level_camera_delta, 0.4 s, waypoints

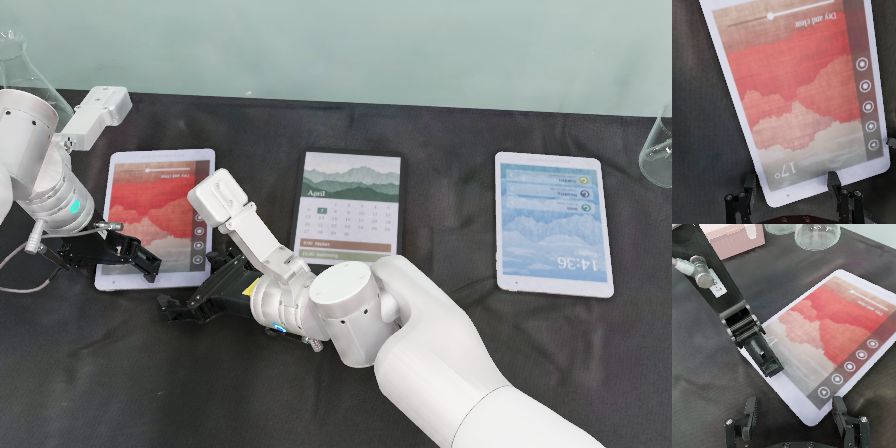R -161 822 473, -71 54 46, 60 12 79, 70. L -250 823 492, 14 98 11, 98 -12 -18, 70. Camera 840, 0 83 56, 100 0 0

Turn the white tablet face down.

R499501497500500500500 L510499500500501499500
